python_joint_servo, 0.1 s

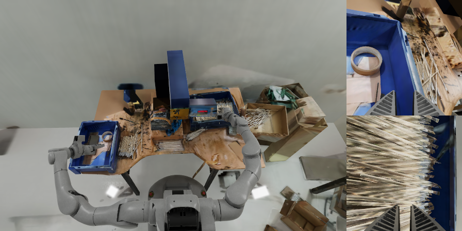R joints 8 -44 -110 -46 13 8 14, 827 -369 112, 75 12 -64, 64 6 76, 16. L joints 75 76 -17 -70 -41 56 -67, 488 544 179, 53 -43 -73, -22 -90 38, 25. Camera -131 34 1445, 56 -1 -83, -2 -100 0
right.servo_j([0.144, -0.764, -1.921, -0.795, 0.221, 0.138, 0.248])
right.gripper.move(0.016)
left.servo_j([1.307, 1.334, -0.305, -1.221, -0.720, 0.978, -1.161])
left.gripper.move(0.025)

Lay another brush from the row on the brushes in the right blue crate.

right.servo_j([0.221, -0.881, -1.936, -0.987, 0.214, 0.062, 0.283])
left.gripper.move(0.026)
